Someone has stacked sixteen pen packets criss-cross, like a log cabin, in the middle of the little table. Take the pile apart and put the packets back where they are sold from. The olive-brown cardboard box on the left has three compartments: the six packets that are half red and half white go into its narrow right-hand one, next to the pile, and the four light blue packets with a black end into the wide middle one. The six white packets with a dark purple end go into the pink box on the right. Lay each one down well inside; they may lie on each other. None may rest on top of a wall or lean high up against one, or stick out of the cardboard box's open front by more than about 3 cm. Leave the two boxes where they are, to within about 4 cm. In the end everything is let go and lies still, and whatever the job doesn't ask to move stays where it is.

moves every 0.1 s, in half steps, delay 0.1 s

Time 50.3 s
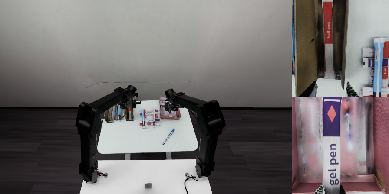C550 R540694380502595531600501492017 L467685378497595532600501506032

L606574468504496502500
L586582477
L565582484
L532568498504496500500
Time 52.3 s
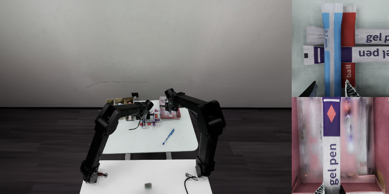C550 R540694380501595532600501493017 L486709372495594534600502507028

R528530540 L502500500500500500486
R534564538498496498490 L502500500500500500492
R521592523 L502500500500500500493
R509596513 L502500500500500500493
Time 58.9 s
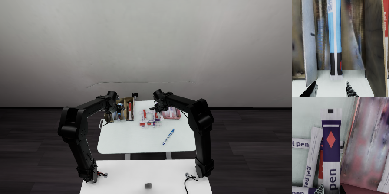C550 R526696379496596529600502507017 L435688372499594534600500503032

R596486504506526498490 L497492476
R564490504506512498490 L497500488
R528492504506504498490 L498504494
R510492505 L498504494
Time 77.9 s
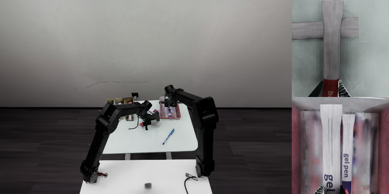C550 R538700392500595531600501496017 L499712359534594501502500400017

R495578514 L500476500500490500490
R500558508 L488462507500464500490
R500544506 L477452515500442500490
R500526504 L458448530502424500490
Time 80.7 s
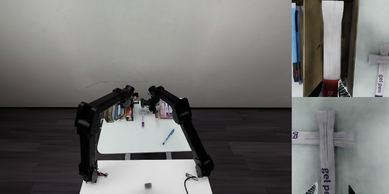C550 R499711389468595495495503600034 L458685382495594533600502507017

R496522496
R494508498
R496504496
R496504494
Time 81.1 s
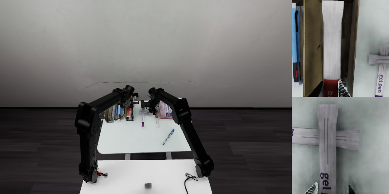C550 R499714389468595495493502600034 L458685382495594533600502507017

R496504494
R496502494
R496502494
R496502496
R498502496
hold
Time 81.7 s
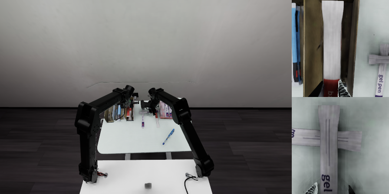C550 R499715388468594494492503600034 L458685382495594533600502507017

hold
hold
R500500500500500500475
R500500500500500500475
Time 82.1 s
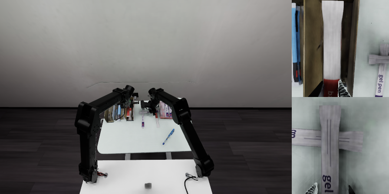C550 R499715388468594494492504600025 L458685382495594533600502507017

R500500500500500500485
R500500500500500500493
R500500500500500500493
R500500500500500500493
R498488500500506500490
R496474500500512500490
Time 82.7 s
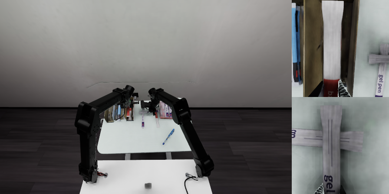C550 R499715388468594494492504600017 L458685382495594533600502507017

R494460498500538500490
R494450500502560500490
R498452506504578498490
R503456510504584498490
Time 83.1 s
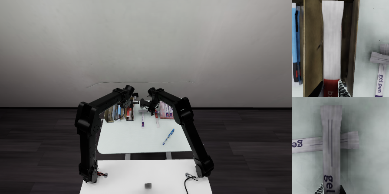C550 R498709386468595500516505599017 L458685382495594533600502507017

R514460509504590500490 L500510504496500500490
R522462507504592500490 L500518508492500500490
R532462508504592500490 L501542518482500497490
R540464506504592500490 L502562528476500497490
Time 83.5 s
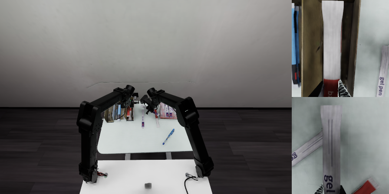C550 R500703385474595516563504577017 L458688384495595530600503508017

R560466504504592498490 L502568526472502496490
R574466500506590498490 L503560520472504496490
R603470494506586498490 L503540510480504497490
R625470491506584498490 L504528502486502497490
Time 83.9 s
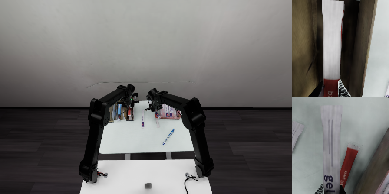C550 R513697382489596528596502529017 L458701391496599514600503508017

R637476492506566498490 L504516496492502498490
R631482490506548498490 L504510496
R595490492506526498490 L502506496496502498514
R564492498506512498490 L504504496498502498505
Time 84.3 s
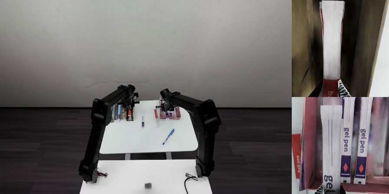C550 R534695379499596529600502498017 L458703391496599512600503508018

R530494504506504498490 L504504496
R512494507506502498490 L504502496
R506494508506502498490 L504486496
R506494506 L504472496
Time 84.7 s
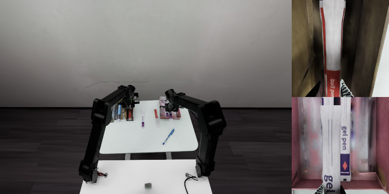C550 R540694378500595530600502494017 L458703391497599511600503508022

R506494508 L498434492508502498500
R506494508 L495404490518504499500
R506496506 L475404477524506499512
R504496504 L458428463524506501512
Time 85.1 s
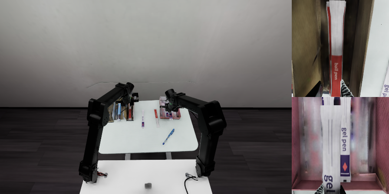C550 R540694379500595531600502494017 L456692388497599517600502507024

R504498502 L441462450520506501507
L429480448520506501500
L427498444518506501500
L429508444516508499500
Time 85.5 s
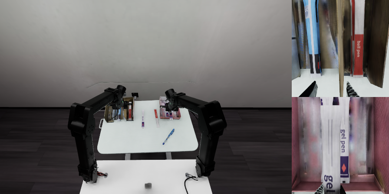C550 R540694379501595532600501494017 L444685376497596527600502504032

L448510461512508499500
L469506478510506499500
L490500495508504498500
L502496500504504498500
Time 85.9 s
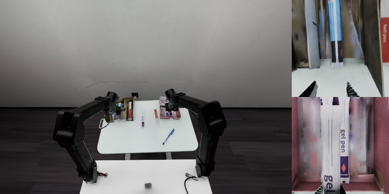C550 R540694379501595532600501494017 L435688368497595532600503502032

L504496504
L504496502
L504496502
L504496502
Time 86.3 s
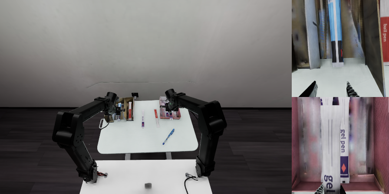C550 R540694379501595532600501494017 L435687368497594533600502501032

L502496502
hold
hold
hold
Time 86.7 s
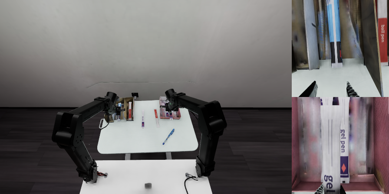C550 R540694379501595532600501494017 L435687369498594533600502500032

hold
R503498512
R507496524
R517502553
R526514572496502500490
R524542568
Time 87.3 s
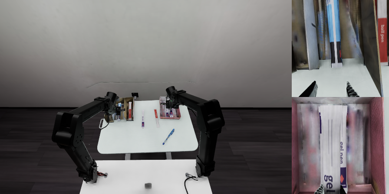C550 R542693387501594534600501493017 L435687369498594533600502500032

R517566551
R507580524
R497580512
R496560506
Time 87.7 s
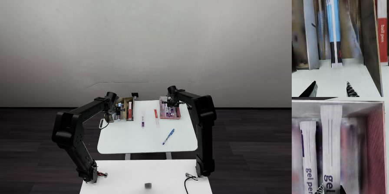C550 R546706395502595532600501492017 L435687369498594533600502500032

R496546502
R496526502
R496518502
R496512500500498502514
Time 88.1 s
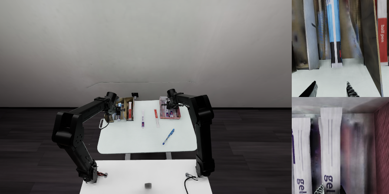C550 R546711395502594533600501492017 L435687369498594533600502500032

R496512498498498502505
R496510496
R496508496
R496492498
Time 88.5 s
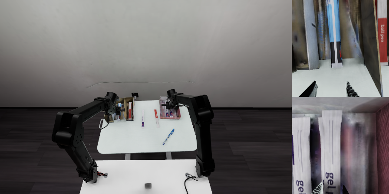C550 R546712395502594533600501492022 L435687369498594533600502500032

R496476498
R475440488
R451410481500496500500
R412412469502494500513
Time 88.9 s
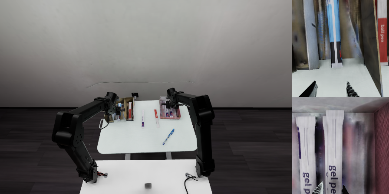C550 R544706394501595532600501493022 L435687369498594533600502500032

R392432456500496500513
R381468443496496500508
R379486443
R379506447498500500500
